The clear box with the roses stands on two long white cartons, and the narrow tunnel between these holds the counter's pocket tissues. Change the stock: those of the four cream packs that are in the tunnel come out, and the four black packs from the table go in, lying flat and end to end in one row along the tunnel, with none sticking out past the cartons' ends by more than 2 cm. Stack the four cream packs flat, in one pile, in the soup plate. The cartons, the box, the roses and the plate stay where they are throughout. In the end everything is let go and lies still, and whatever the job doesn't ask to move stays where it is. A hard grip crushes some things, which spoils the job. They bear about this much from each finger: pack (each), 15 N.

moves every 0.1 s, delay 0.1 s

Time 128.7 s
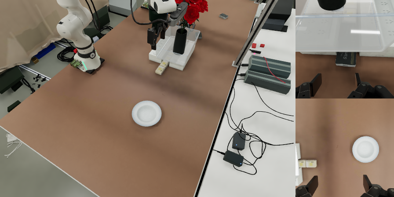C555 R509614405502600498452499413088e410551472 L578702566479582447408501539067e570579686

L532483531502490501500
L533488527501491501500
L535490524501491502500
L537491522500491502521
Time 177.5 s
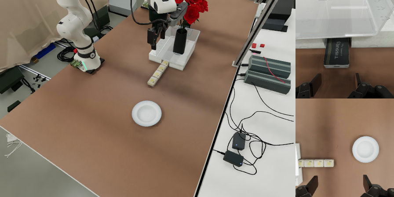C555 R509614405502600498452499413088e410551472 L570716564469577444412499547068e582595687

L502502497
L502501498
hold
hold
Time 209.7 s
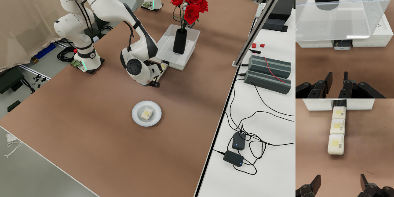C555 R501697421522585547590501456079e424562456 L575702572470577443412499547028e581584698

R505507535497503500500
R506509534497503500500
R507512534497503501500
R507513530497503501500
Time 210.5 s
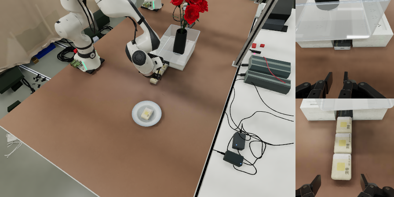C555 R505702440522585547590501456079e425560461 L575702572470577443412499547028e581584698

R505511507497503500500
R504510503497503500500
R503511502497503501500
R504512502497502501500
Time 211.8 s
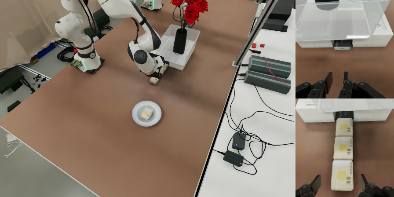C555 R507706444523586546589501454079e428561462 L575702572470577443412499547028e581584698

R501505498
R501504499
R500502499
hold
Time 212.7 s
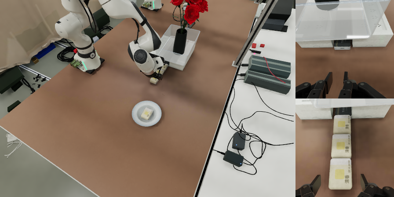C555 R508707443524587544588500453079e428562462 L575702572470577443412499547028e581584698

R501511506
R502512506
R502512505
R503511504
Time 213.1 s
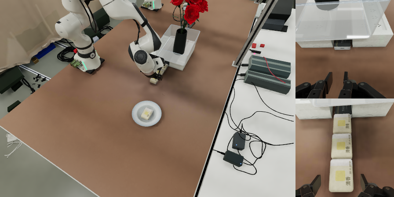C555 R507711445523587544588501452079e430563462 L575702572470577443412499547028e581584698

R503510504
R504509503
R504506502
R504504501
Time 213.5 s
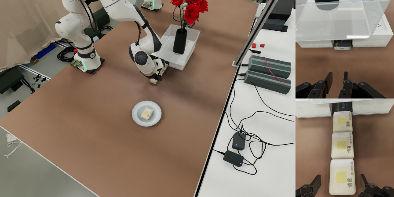C555 R507713446523587543587502451079e431564462 L575702572470577443412499547028e581584698

R505502500
R505501500
R505501500
R505501500
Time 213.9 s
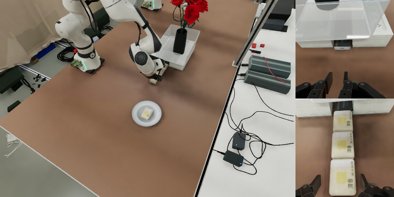C555 R508713446523587543588501452079e431564461 L575702572470577443412499547028e581584698

R504501499
R503501499
R502500498
hold
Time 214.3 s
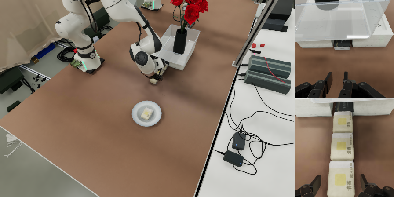C555 R508713446523587544588500453079e432564461 L575702572470577443412499547028e581584698

hold
hold
hold
hold
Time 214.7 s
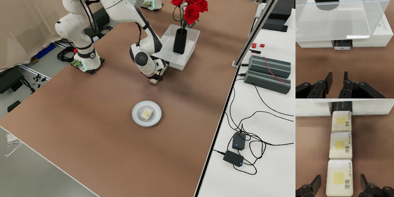C555 R509713446524587544588500453079e432565461 L575702572470577443412499547028e581584698

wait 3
R499500501501501500467
R499500501501501500467
R499500501501501500471
R499500501500500501480
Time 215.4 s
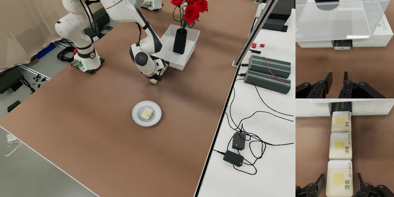C555 R509713446524587544588500453053e432565461 L575702572470577443412499547028e581584698

R499500501500500501489
hold
hold
hold
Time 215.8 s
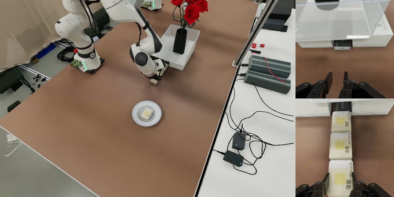C555 R509713446524587544588500452047e432565461 L575702572470577443412499547028e581584698

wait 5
R497492497
R495484494
R492473488
R491462483
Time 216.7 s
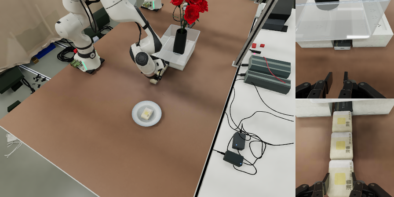C555 R508711445522587544588501453047e430563461 L575702572470577443412499547028e581584698

R492467486
R494475491
R494486496
R493493499
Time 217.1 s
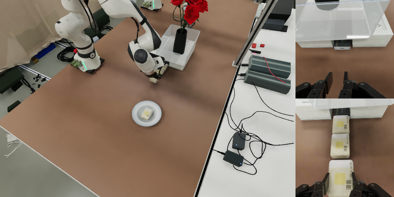C555 R508705442523587544588500453047e427561462 L575702572470577443412499547028e581584698

R493496500
R493496499
R494495499
R496495498
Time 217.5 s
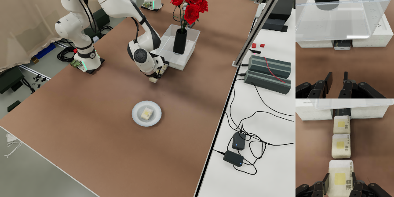C555 R507705442523587544588501453047e427561463 L575702572470577443412499547028e581584698

R497495499
R499497500
hold
hold
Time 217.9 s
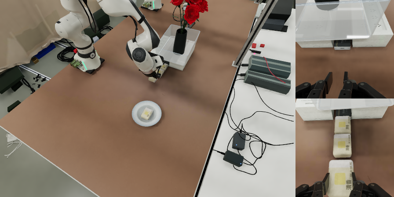C555 R506703442523587544588500452047e426560463 L575702572470577443412499547028e581584698

hold
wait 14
R499491489
R495481479
R493477465
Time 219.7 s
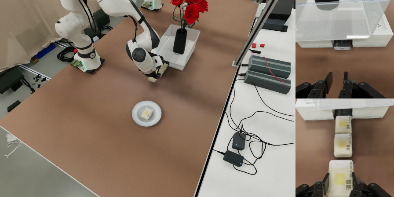C555 R505703439522587544589501454047e425560462 L575702572470577443412499547028e581584698

R491475456
R490477452
R490481451
R491486452
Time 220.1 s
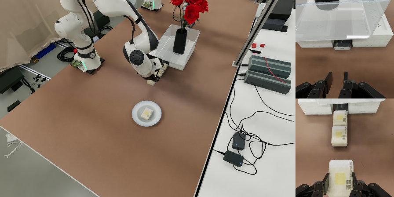C555 R502697425523587543588501452047e423560459 L575702572470577443412499547028e581584698

R493490452
R497495465
R498498464
R497499461
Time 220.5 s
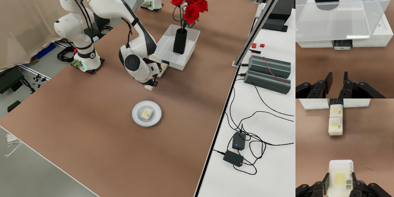C555 R500695415523587543587501451047e422561456 L575702572470577443412499547028e581584698

R496498454
R497498462
R497498460501498498500
R497498458501498498500
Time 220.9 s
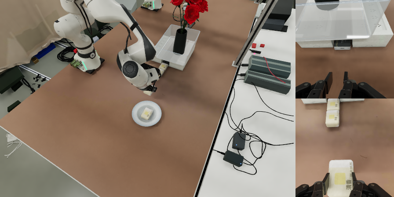C555 R498694403523587543587501451047e424564451 L575702572470577443412499547028e581584698

R497497453501497498500
R498497462
R498498460
R498499458
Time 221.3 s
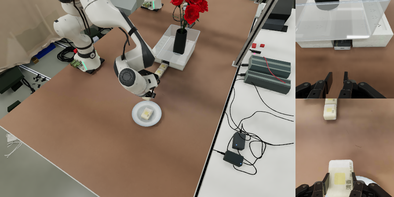C555 R496693393523587544588501452047e424567446 L575702572470577443412499547028e581584698

R498499458
R497504455
R497508455
R499508465
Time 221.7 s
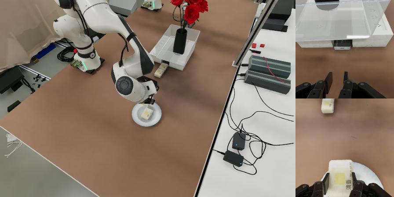C555 R494693380523587544588501452047e426572440 L575702572470577443412499547028e581584698

R500513471
R501515477
R502514482
R502514486
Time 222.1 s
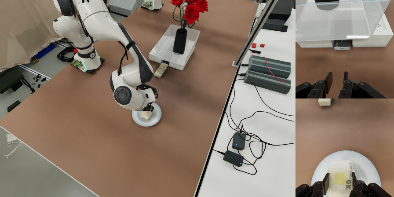C555 R493697375523587544588501452047e427577436 L575702572470577443412499547028e581584698

R502512490
R502511492
R502507493
R503507493
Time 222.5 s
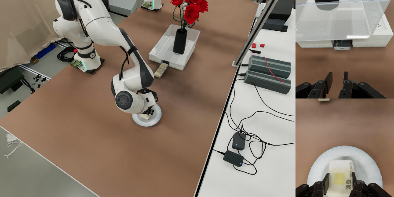C555 R493701374522587544588502452047e428580434 L575702572470577443412499547028e581584698

R503507493
R503505494
R503506494
R503506494
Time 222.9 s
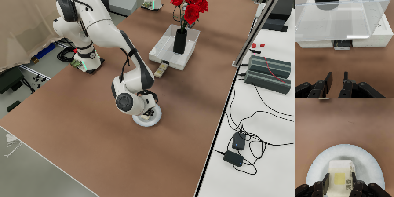C555 R493703374521587545588503453047e429581434 L575702572470577443412499547028e581584698

R504505493
R504503493
R505502493
R505501493
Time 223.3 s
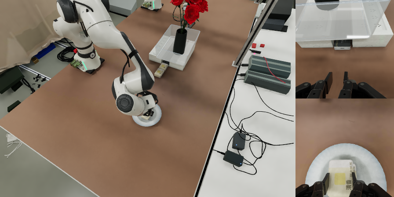C555 R493704374521587545588503453047e429582433 L575702572470577443412499547028e581584698

R505500493499500497500
R505500493
R504501494
R504501496
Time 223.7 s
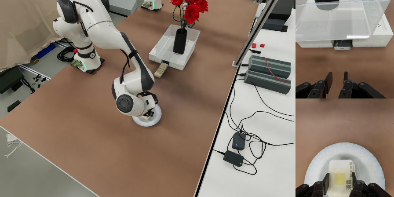C555 R493704373522587545589502454047e429582433 L575702572470577443412499547028e581584698

R504501498
R504500500
R503500500
hold
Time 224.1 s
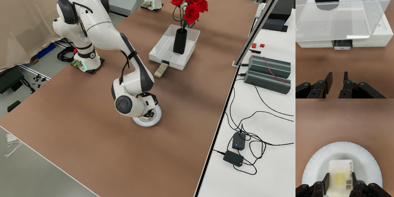C555 R494704372523586544588500453047e429583432 L575702572470577443412499547028e581584698

hold
hold
hold
R499500501500500501521
R499500501500500501521
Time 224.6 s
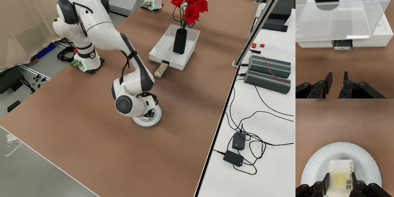C555 R494704372524586544588500453050e429583432 L575702572470577443412499547028e581584698

R499500501500500501518
R499500501500500501509
hold
hold
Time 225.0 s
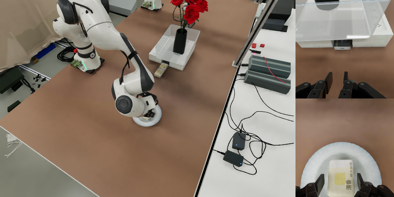C555 R494704372524586544588500453068e428581433 L575702572470577443412499547028e581584698

hold
R499484501
R498468501
R500454517
R501444535
R501455550
R499471560
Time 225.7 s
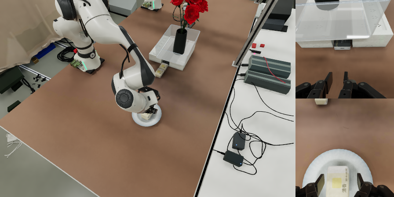C555 R499692378525586544588498453068e427576438 L575702572470577443412499547028e581584698

R497486563
R493495549
R494500546
R495501546
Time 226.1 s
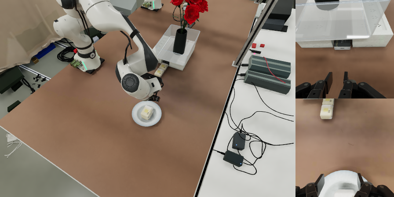C555 R501690390523586545589500455068e426570444 L575702572470577443412499547028e581584698

R498501550
R498499543
R500498545499502500511
R501498546499502499511
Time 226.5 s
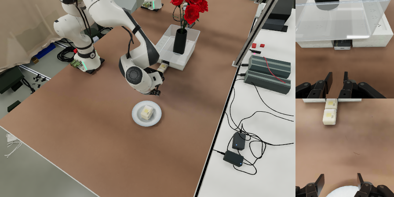C555 R502693401522587545589501455070e426566449 L575702572470577443412499547028e581584698

R502498551500503499509
R499498542
R499498543
R500498544
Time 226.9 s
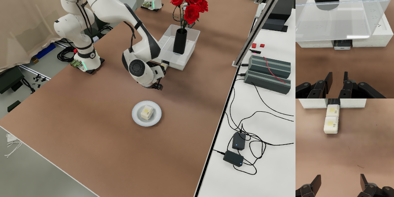C555 R505694415523586545589500455079e425563454 L575702572470577443412499547028e581584698

R501499549
R500498541
R500499542
R500499543
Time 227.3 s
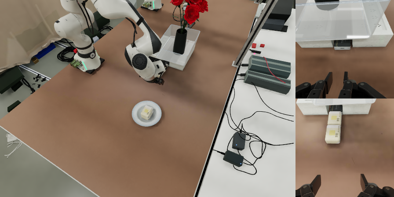C555 R508696426523586546589500455079e425561458 L575702572470577443412499547028e581584698

R501501548
R499499539
R500502540
R501504540
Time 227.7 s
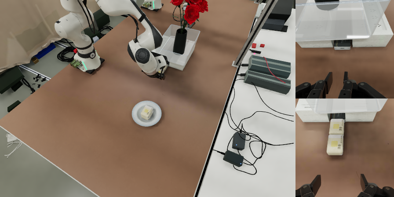C555 R511698438523586546589500455079e426560462 L575702572470577443412499547028e581584698

R501506541
R502509542
R502510538
R501509531
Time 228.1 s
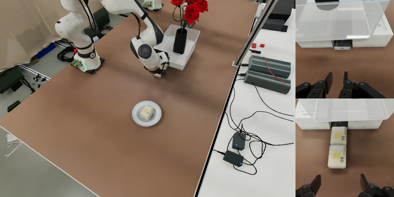C555 R514701450523586546589500455079e427560464 L575702572470577443412499547028e581584698

R500510523
R500511517
R499511514
R499510512
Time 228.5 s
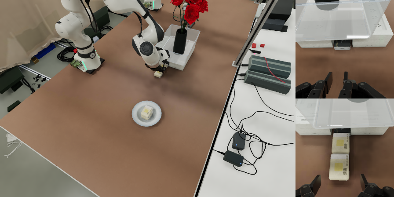C555 R515704455523586545589500454079e428561465 L575702572470577443412499547028e581584698

R498507509
R498506507
R498506507
R499506508
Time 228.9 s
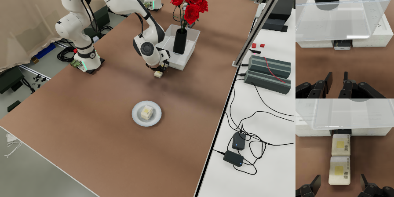C555 R516705457523586545589500454079e430562465 L575702572470577443412499547028e581584698

R499507509
R499507508
R499505505
R498503503
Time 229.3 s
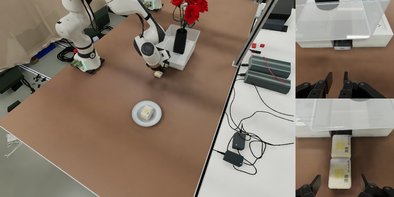C555 R516707459523586545589500454079e431562465 L575702572470577443412499547028e581584698

R498501502
R498500502
R498500502
R498500502
R497501502
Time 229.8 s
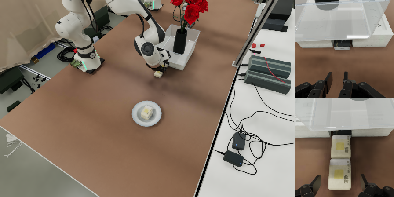C555 R517707459524586545588500453079e431562466 L575702572470577443412499547028e581584698

R497500501
R497500501
R498499500
R499498500
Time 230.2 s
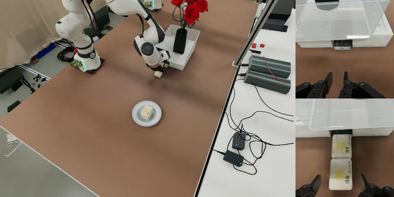C555 R516708459524586544588500453079e431562466 L575702572470577443412499547028e581584698

R499498500
R500497500
R500497500
R499498500
R499498500
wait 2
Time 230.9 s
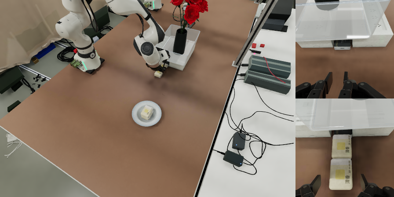C555 R516707459524586544588500453079e431562466 L575702572470577443412500547028e581584698

hold
R501505502
R502509504
R503512505
R503514504
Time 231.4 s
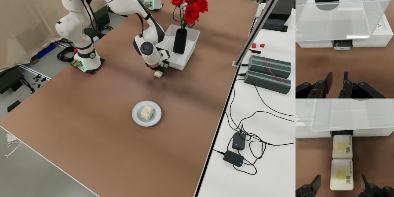C555 R516708460524586545588500453079e431562466 L575702572470577443412499547028e581584698

R504516503
R505517502
R505518501
R506517501
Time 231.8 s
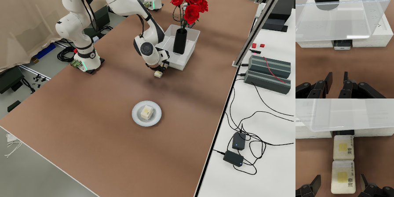C555 R515710461524586544588501452079e432563466 L575702572470577443412500547028e581584698

R506514500
R507511499
R507508498
R508507498
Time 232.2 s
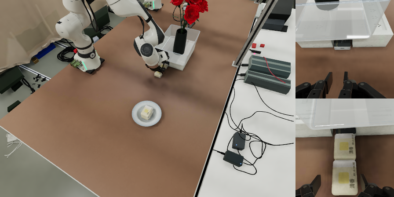C555 R515712462523587544588501452079e433564465 L575702572470577443412500547028e581584698

R508507498
R508507498
R508507498
R507506499
R505504499
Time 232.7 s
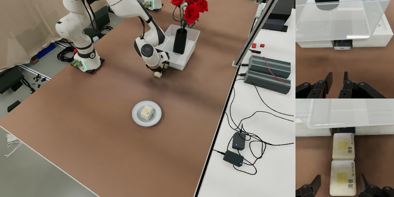C555 R516713461524586544588500453079e434565465 L575702572470577443412500547028e581584698

R503502499
hold
hold
R498498500
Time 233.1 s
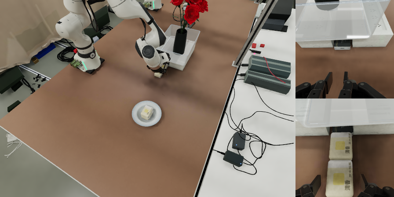C555 R517714461524586544588500453079e435566464 L575702572470577443412500547028e581584698

R498498500
R498498500
R498498500
R498498500
R498498500
R498498500
R498498500
R498498500
R498498500
R498498500
R498498501
R497499501
R497500501
R497500501500501501467
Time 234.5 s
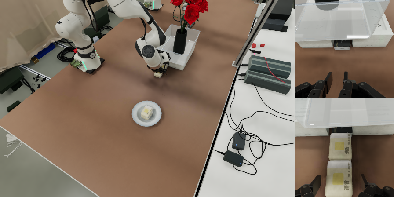C555 R517713461524586544588500453078e435565465 L575702572470577443412500547028e581584698

R498500501500501501467
R499500500500501501471
R500500500500501500480
R501500500500501500489
